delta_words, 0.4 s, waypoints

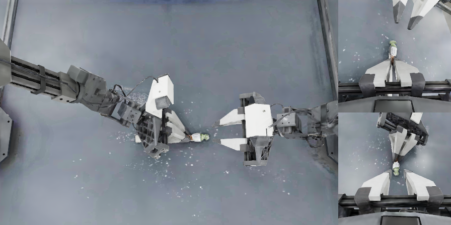R 112 718 173, -82 58 5, -2 -12 99, 27. L 25 772 175, 80 55 -24, 1 -41 -91, 4. Camera 788, -1 96 29, 100 1 0

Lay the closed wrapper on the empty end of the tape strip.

R right 18 down 13 near 2 tipnear 6 cw 1 tipright 2 open 1 L right 1 up 1 near 2 tipaway 0 close 4
